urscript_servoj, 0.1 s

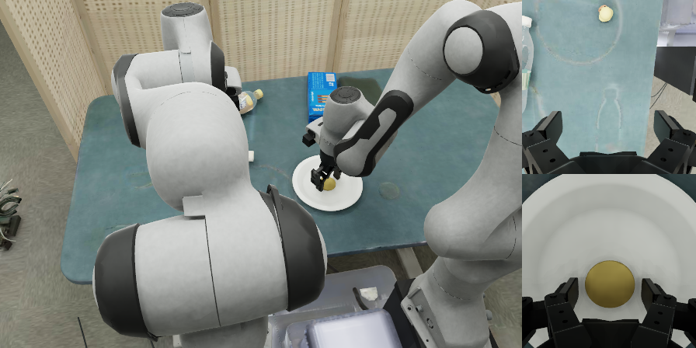R joints -7 19 25 -149 -29 164 -30, 388 -79 22, -1 0 -100, 49 -87 0, 60. L joints 1 -40 0 -154 0 112 45, 323 253 305, -4 -1 -100, -100 -2 4, 85. Camera -332 233 1033, 61 -10 -79, -16 -99 0
servoj([-0.1216, 0.3266, 0.4386, -2.5989, -0.5058, 2.8599, -0.5188]) # right
rq_move(76) # right
servoj([0.0128, -0.6972, 0.0009, -2.6926, -0.0087, 1.9574, 0.7772]) # left
rq_move(0) # left

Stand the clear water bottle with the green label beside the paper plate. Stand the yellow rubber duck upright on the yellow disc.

servoj([-0.1264, 0.3211, 0.4480, -2.5991, -0.4960, 2.8539, -0.5237]) # right
rq_move(63) # right
servoj([0.0124, -0.6879, -0.0004, -2.6910, -0.0074, 1.9655, 0.7771]) # left
